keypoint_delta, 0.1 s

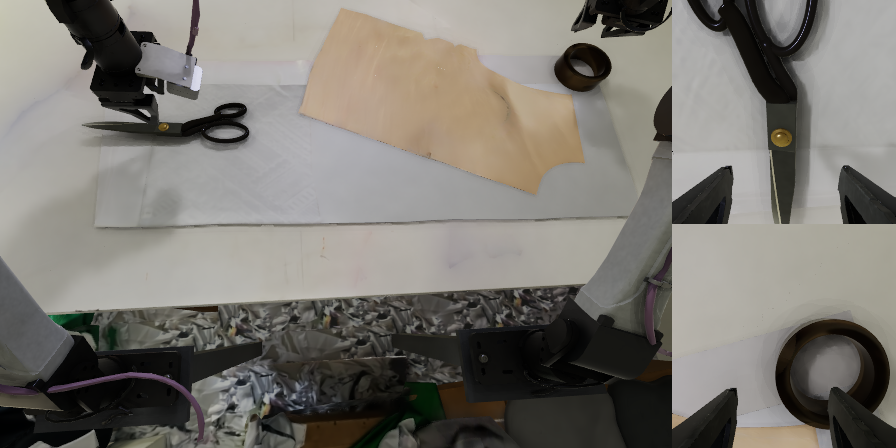R 466 456 509, 8 94 32, 97 0 -24, 47. L -277 461 341, -1 100 -2, -1 -2 -100, 53. Camera 555, 2 96 30, 100 -2 0

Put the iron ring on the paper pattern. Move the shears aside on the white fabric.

R500510500505499500496499503 L500512501501499506500499497
